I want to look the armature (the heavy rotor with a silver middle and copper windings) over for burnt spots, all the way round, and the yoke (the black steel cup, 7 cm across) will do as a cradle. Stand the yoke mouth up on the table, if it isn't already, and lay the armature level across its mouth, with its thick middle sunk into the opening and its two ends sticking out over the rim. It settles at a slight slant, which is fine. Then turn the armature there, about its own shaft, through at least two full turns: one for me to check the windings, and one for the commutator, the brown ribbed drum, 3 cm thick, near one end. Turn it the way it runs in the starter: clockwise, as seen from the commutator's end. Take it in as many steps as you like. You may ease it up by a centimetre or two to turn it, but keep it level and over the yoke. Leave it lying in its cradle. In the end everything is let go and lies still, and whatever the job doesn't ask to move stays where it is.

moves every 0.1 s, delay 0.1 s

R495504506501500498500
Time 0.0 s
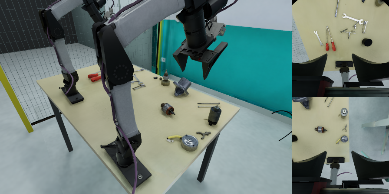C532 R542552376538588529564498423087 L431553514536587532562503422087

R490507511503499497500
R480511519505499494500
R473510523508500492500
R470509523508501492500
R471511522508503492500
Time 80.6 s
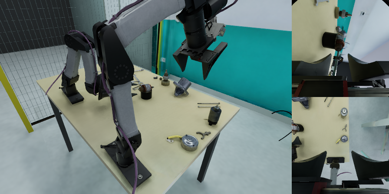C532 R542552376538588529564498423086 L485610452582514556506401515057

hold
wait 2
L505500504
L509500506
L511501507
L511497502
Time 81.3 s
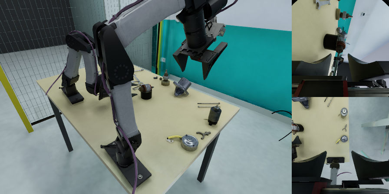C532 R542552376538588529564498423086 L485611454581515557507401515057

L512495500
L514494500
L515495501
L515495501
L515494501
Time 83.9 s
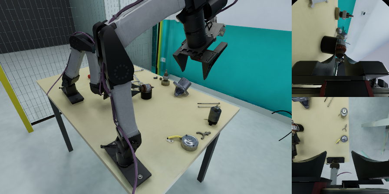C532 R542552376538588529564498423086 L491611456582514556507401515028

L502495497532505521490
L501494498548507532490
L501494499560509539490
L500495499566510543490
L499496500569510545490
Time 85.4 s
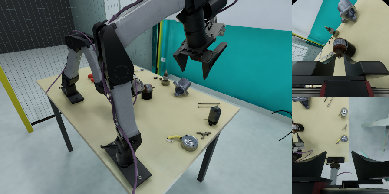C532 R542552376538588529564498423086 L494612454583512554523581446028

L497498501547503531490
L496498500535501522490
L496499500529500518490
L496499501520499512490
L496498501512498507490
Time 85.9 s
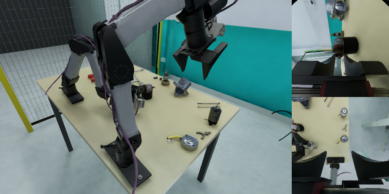C532 R542552376538588529564498423086 L494612454583513554489599494028

L496498501507498503490
L496498501504497501490
L496498501503497501490
L496498500502497500490
L496498501502497500490
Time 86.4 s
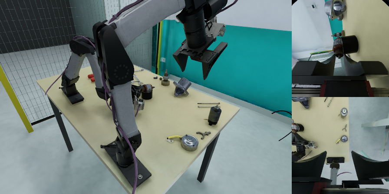C532 R542552376538588529564498423086 L493612454583513554484599501028

L497498501
L498498501
L499498501
L499498501
L499498501
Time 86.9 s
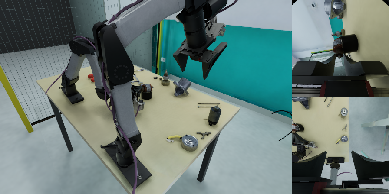C532 R542552376538588529564498423086 L493612454582512556484599503028

L500498501
L500498500
L500498500
L500498500
L501498500
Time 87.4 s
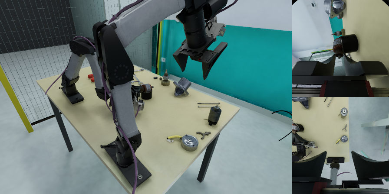C532 R542552376538588529564498423086 L492612454582512556483599503028

L501498500
L501498500
L501498500499500499530
L501498500499500499530
L501499500499501499525
L501502498499503501500
L501503498499503502500
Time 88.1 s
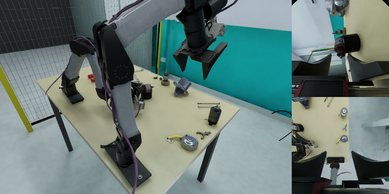C532 R542552376538588529564498423086 L492611454580510559486599502057

L501503498499503502500
L501502498499503501500
L498501496499503500500
L495500495
L488497492498502500500
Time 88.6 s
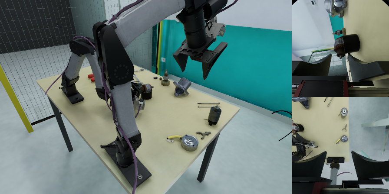C532 R542552376538588529564498423086 L492611454581511558484599503057

L483494489497501500500
L481485488492500500500
L480478491487498499500
L482467494480495495500
L484462495475493493500
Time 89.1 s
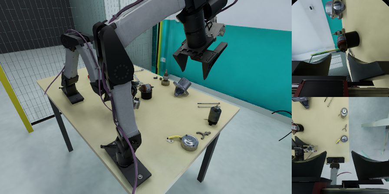C532 R542552376538588529564498423086 L487606449582520554477597500057

L489461493473491491500
L495459489471491487500
L499468489474493487500
L501479490479495489500
L502491492486497493500
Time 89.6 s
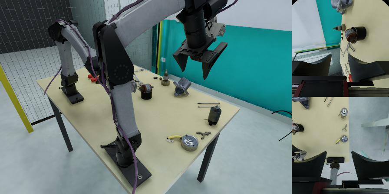C532 R542552376538588529564498423086 L481591449577531556480595474057

L503496493492499495500
L503497494495499497500
L503497495497500498500
L503496495498500498500
L503496495498500498500
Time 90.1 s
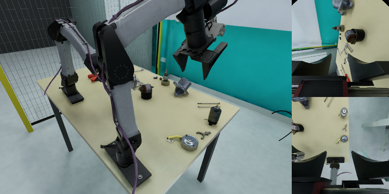C532 R542552376538588529564498423086 L481591448577533555484593467057

L502496496
L501498498
hold
hold
hold
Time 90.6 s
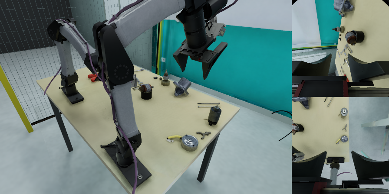C532 R542552376538588529564498423086 L482590447578533554486593465057

hold
hold
hold
hold
hold
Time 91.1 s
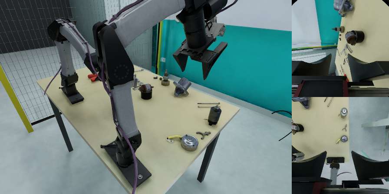C532 R542552376538588529564498423086 L482590447578533554485593465057

hold
hold
hold
hold
hold
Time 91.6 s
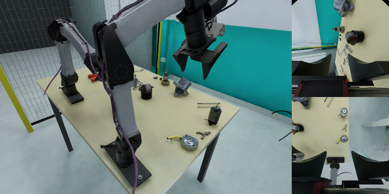C532 R542552376538588529564498423086 L482590447578533554485593465057

done
